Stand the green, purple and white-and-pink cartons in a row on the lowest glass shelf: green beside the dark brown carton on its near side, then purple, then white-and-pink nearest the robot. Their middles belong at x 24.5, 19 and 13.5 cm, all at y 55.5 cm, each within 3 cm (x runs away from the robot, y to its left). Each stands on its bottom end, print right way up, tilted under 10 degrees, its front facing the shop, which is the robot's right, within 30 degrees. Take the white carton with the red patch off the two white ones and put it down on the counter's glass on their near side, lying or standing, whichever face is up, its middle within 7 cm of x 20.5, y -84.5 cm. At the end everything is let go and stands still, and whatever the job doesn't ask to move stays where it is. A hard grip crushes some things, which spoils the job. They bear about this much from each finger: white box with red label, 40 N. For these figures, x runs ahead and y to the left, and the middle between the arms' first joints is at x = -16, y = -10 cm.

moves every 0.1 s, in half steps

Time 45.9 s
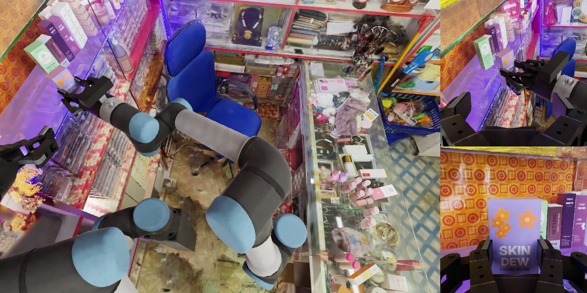C563 R387629367414499551551500586042 L406594307481544588598512516085

R499508502
R499504502
hold
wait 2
R491502503
R483504507
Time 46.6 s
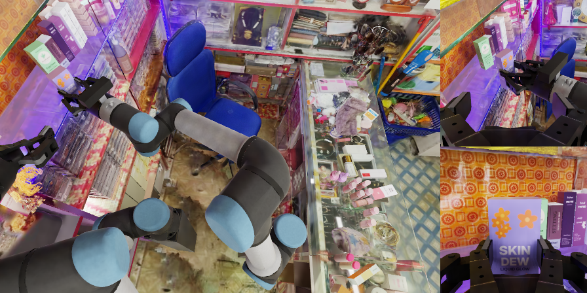C563 R386629367414500551551500586042 L406594307481544588598512516085

R459506519
R442506526
R420508536
R412508542
R409510545
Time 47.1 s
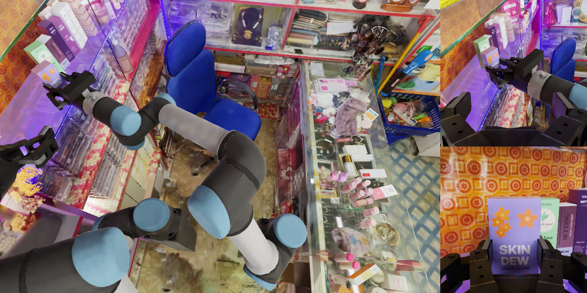C563 R371631375414500551551500586042 L406594307481544588598512516085

R413508544
R431508535
R446504527
R461504519
R466502517
